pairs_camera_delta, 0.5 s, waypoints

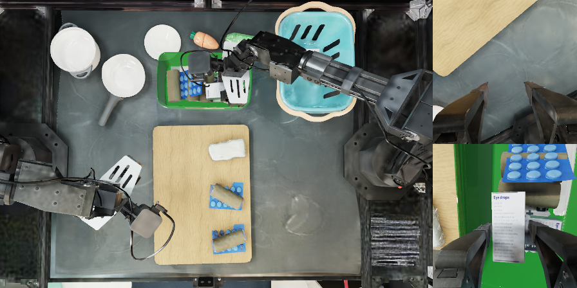R 16 -137 807, -32 23 92, -7 -97 22, 44. L -205 95 709, 0 6 100, -57 82 -5, 44. Camera 868, 2 -4 -100

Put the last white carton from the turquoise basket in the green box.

R: position x=+33 y=-14 z=-79 rotation rx=+4.7 ry=-0.1 rz=+1.2 grip=-1 | L: position x=+0 y=+0 z=+0 grip=-1
